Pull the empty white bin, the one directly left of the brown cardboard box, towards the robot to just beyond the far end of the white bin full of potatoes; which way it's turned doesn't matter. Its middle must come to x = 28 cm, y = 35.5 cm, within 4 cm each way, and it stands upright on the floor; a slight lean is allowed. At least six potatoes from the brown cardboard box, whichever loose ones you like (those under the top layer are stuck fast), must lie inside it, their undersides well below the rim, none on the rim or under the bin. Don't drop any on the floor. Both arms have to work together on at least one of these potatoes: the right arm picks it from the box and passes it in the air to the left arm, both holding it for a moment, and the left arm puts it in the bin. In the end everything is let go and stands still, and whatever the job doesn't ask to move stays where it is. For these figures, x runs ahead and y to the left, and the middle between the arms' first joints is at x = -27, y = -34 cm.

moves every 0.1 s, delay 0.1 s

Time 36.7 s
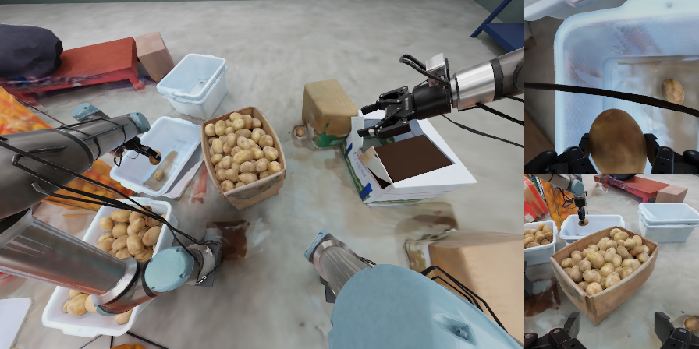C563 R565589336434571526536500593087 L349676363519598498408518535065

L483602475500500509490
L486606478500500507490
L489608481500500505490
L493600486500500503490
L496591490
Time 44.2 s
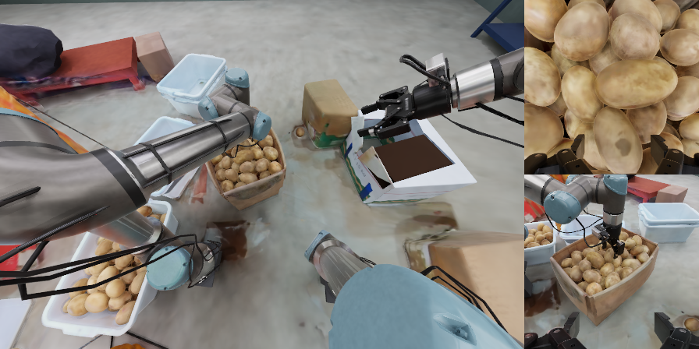C563 R565589336434571526536500593087 L471655370492600497406492466078

L498509499500500500460
L498507500500500500460
L498504500500500500460
L498501500
L498501499500500500460
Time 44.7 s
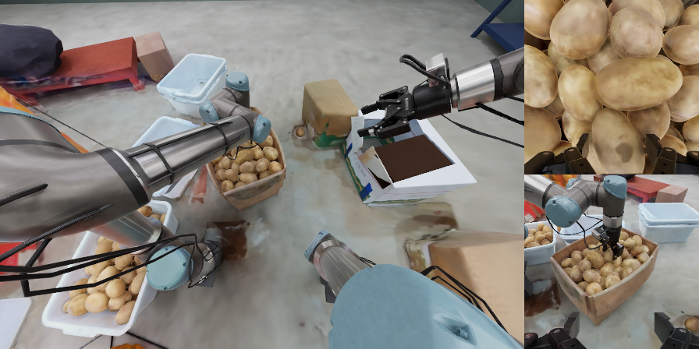C563 R565589336434571526536500593087 L471657370492600497406492466064

L499500499500500500460
L499500499500500500460
L498500499500500500460
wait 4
L499489500
L500478500
L501454501
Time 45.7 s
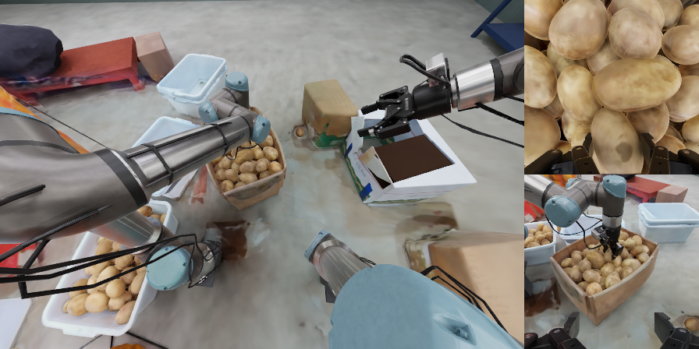C563 R565589336434571526536500593087 L471656370492600497406492467058

L502432502
L481428505500501500490
L459430507500503500490
L432448510500507499490
L413466513500511499490
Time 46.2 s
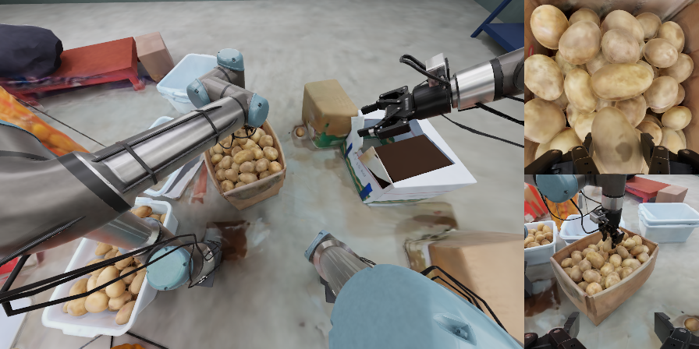C563 R565589336434571526536500593087 L467640370492600496406491468058

L400481514501514498490
L393491515501515498490
L390498515501516498490
L388501515500516498490
L388502515500517498490
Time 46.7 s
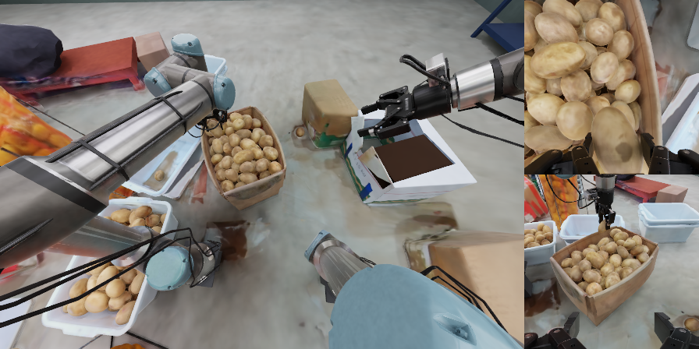C563 R565589336434571526536500593087 L438634375494600498402493481058

L387502515500517498490
L388505515500517498490
L388507516500517498490
L388514515500517498490
L389519515500517498490
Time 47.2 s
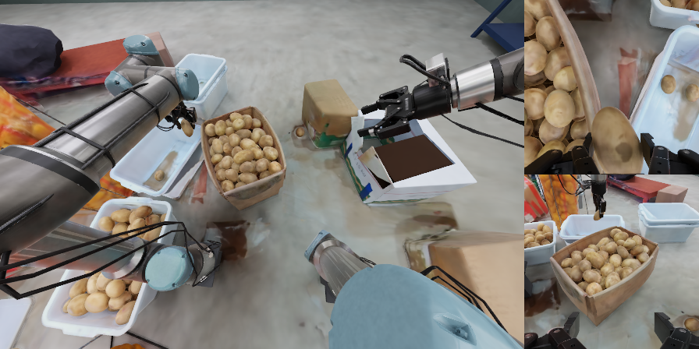C563 R565589336434571526536500593087 L405635379495600498400495498058

L391527515500517498490
L392533515501516498490
L395542515501516498490
L398548514501516498490
L402556514500517498490
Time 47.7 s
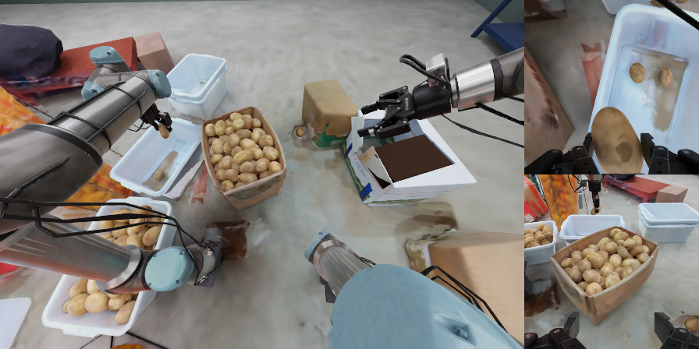C563 R565589336434571526536500593087 L372643384497600499401497516058

L405561513500517498490
L413562512500515498490
L420561511500513498490
L433553509500509499490
L444546508500506499490
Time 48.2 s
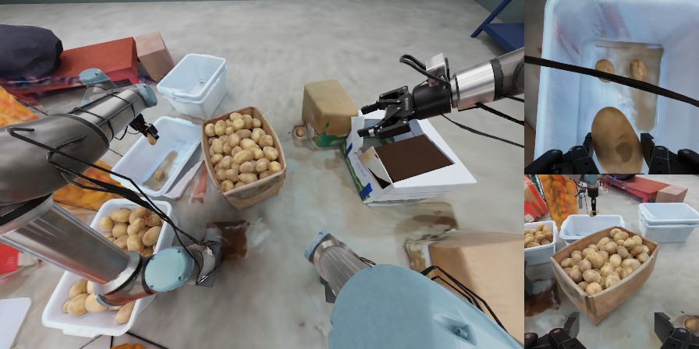C563 R565589336434571526536500593087 L345660388499600499405500531058

L462532506500503499490
L476520504
L487511503
L493506502
L496503502
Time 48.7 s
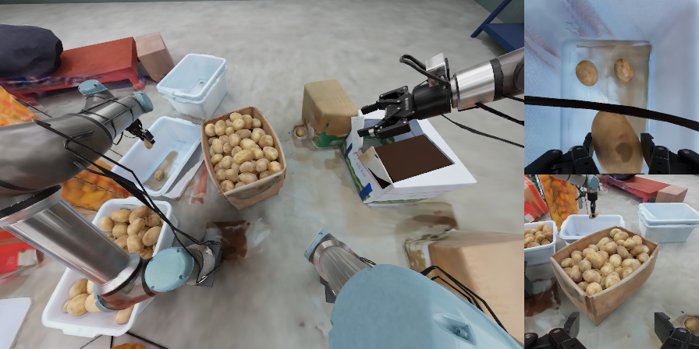C563 R565589336434571526536500593087 L334669389500600499406501535058

L498502501
L499501501
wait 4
L499514497
L498529493
L496554487
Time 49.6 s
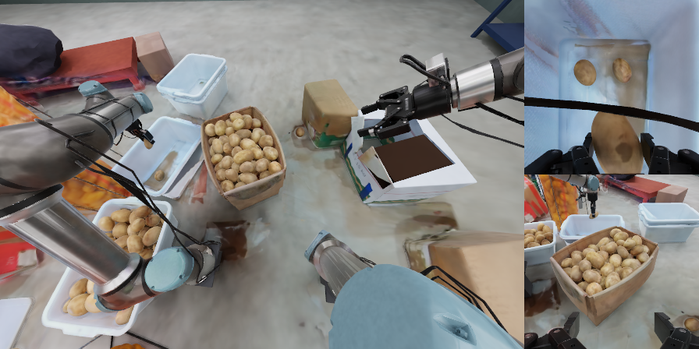C563 R565589336434571526536500593087 L333671389500600500406500535058

L494575482
L494591480
L493601480
L495605482
L496607485
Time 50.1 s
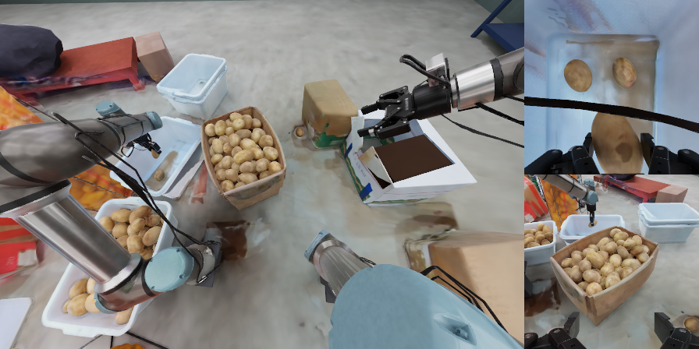C563 R565589336434571526536500593087 L332693385500600500406500535058

L498598489
L499590492
L500572495
L500557496
L500538497
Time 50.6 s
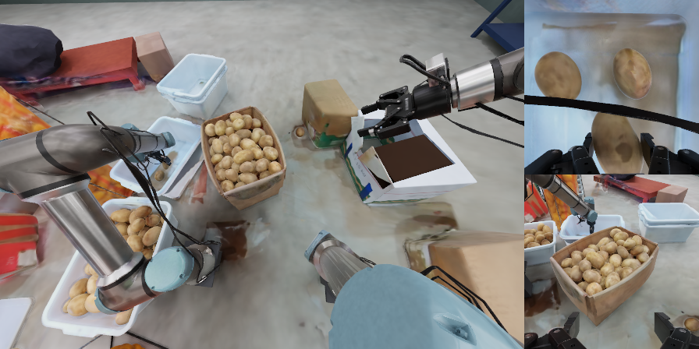C563 R565589336434571526536500593087 L331720383500600500406500535058

L500523498
L500513499
L500506499
L500503500
hold
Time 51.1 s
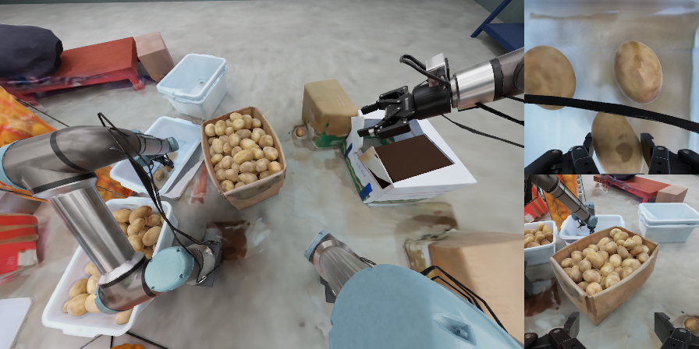C563 R565589336434571526536500593087 L331728382500600499406501535058

hold
hold
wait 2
L500499500500500500514
L500499500500500500513
L500486500500500500513
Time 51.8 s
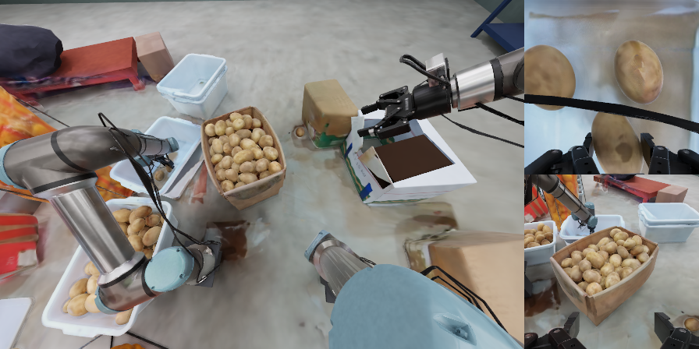C563 R565589336434571526536500593087 L331728382500600499406501535058

L500473500500500500513
L502448500500500500513
L505428499
L516413498
L526404498
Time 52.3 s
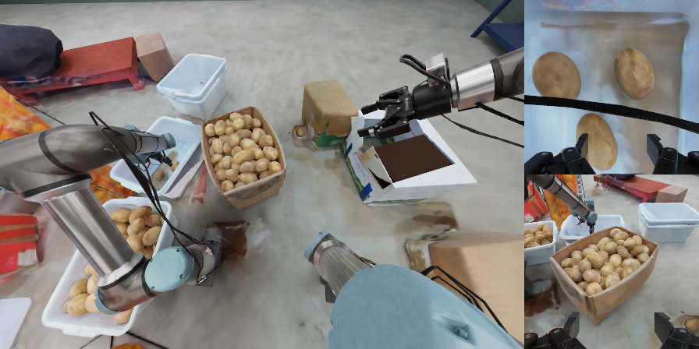C563 R565589336434571526536500593087 L331718382500600499406501535071

L540402498
L550403497
L558405497500501500515
L563406496500501500515
L566407496500502500515
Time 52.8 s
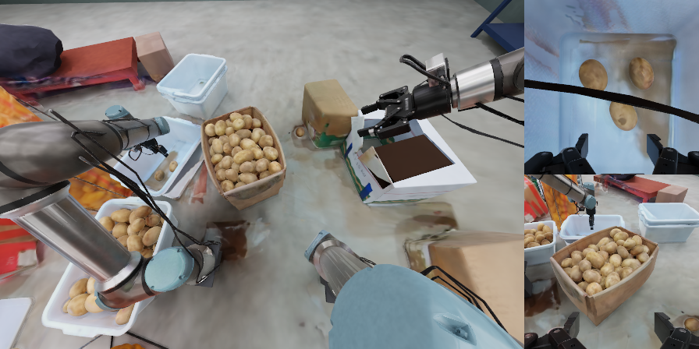C563 R565589336434571526536500593087 L342689382500600499406501535071

L568408496500502500515
L571411496500502500508
L574414496
L579419495500502500500
L584424495
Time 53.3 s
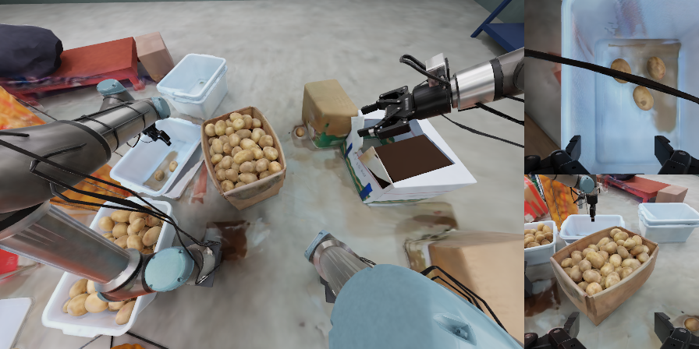C563 R565589336434571526536500593087 L363662381500600499407500537086

L590431495500502500500
L595438495501502500500
L600449495500503500500
L604457495
L608469495
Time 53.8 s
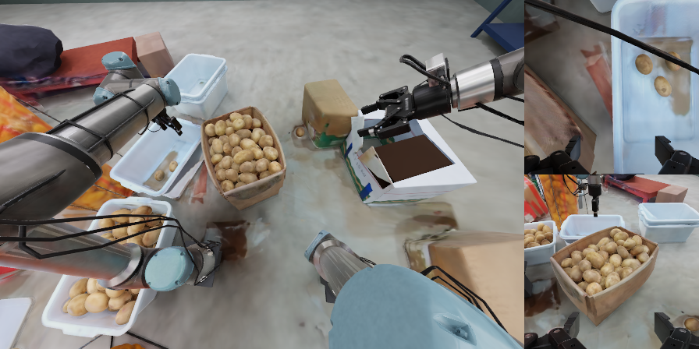C563 R565589336434571526536500593087 L390643380500600499408500539087

L610479495500502500500
L612488494
L613495494500502500500
L612499493
L611502493500503500500
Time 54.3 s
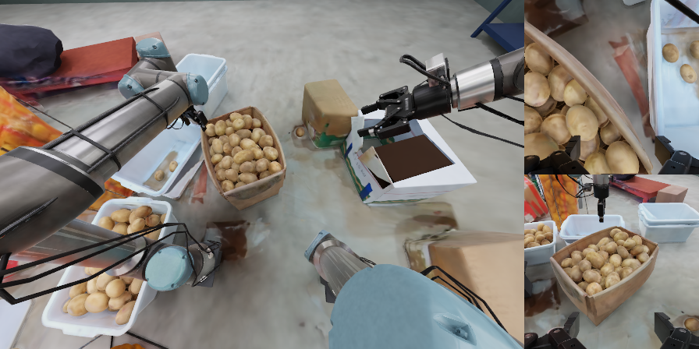C563 R565589336434571526536500593087 L422636379500600500409500541087

L602508494
L593513495
L571520496
L553524496
L533520497
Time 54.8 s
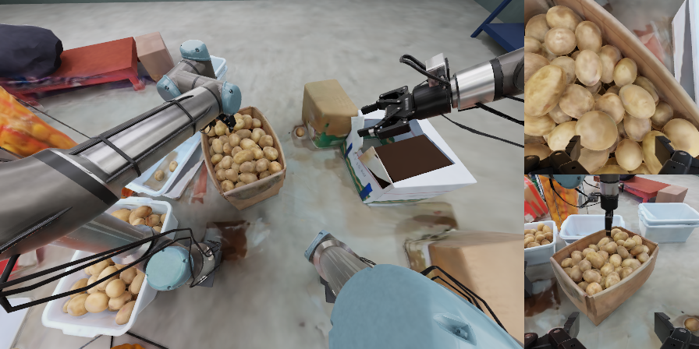C563 R565589336434571526536500593087 L451639378500600500410500543087

L520515498
L510509498
L505506499
L503503499
L502502499
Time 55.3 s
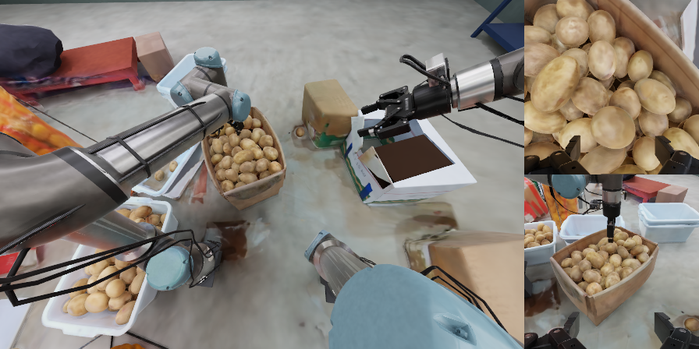C563 R565589336434571526536500593087 L457643377500600500410500543087

L501502499
hold
hold
hold
hold
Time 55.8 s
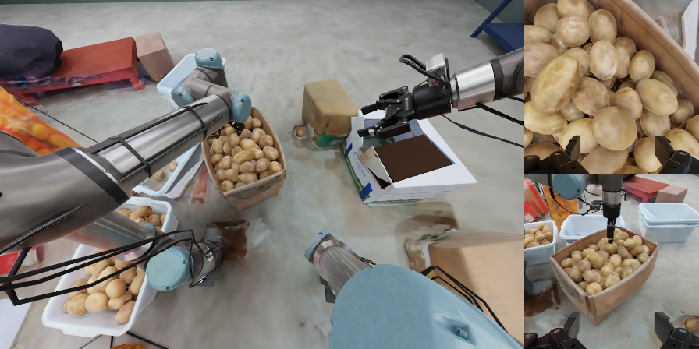C563 R565589336434571526536500593087 L458643377500600500410500543087

hold
L500505500
L500511500
L500517500
L500521500
L500522500
L500522500
L500522500
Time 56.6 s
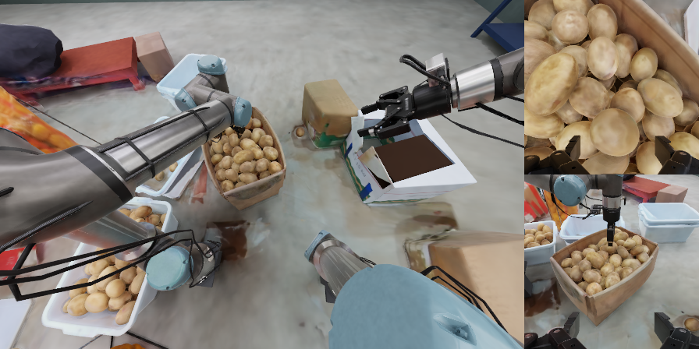C563 R565589336434571526536500593087 L458648377500600500410500543087

L500521500
L500521500
L500521500
L500519500
L500517500
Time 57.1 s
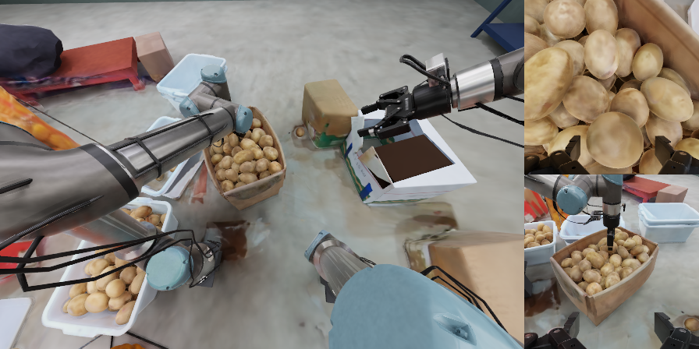C563 R565589336434571526536500593087 L458655377500600500410500543087

L500514500
L500511500
L500508500500500500460
L500505500500500500460
L500502500500500500460
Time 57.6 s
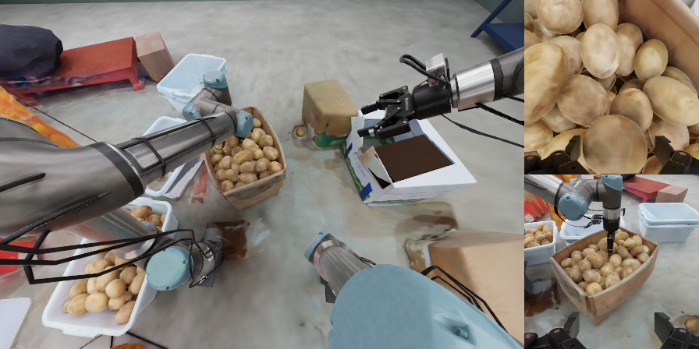C563 R565589336434571526536500593087 L458659377500600500410500543087

hold
L500499500500500500460
L500499501500500500460
L500499501500500500460
L500499501500500500460
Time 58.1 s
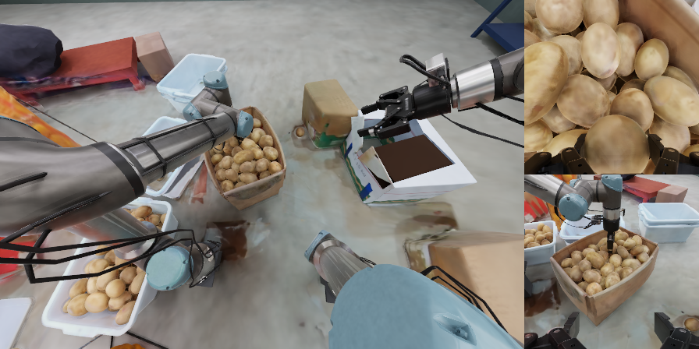C563 R565589336434571526536500593087 L458659377500600500410500543073

L500487500
L500475500
L500450500
L500427501
L478422505501499499490
